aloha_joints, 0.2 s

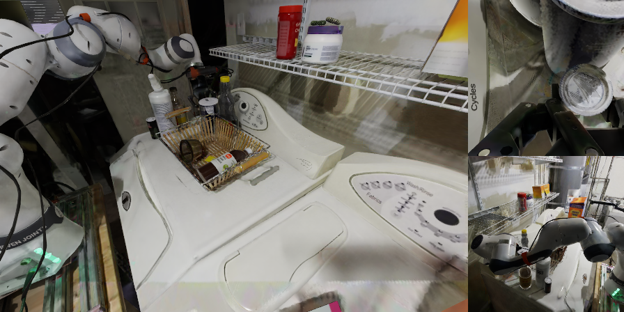R joints 42 56 -24 -57 -6 91 -51, 651 241 52, -10 -49 -87, -98 22 -1, 42. Camera 274 -544 437, 44 66 -60, 81 -58 -4
[0.735, 0.975, -0.412, -0.989, -0.107, 1.596, -0.885, 0.47]

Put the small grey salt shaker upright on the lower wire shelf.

[0.755, 0.929, -0.417, -1.068, -0.117, 1.637, -0.882, 0.01]
